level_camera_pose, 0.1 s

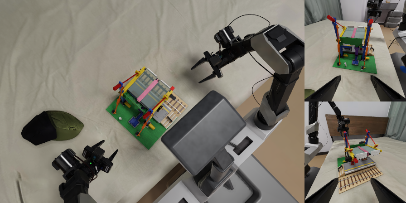R 189 853 296, -77 50 -39, -45 -1 89, 60. L -169 856 -1, 39 73 56, 83 -2 -55, 60. Camera 1060, 0 98 21, 100 0 0
R547713324423550461455499589060 L458714250539573556583498445060

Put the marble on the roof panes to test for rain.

L457714248539572558584499445060
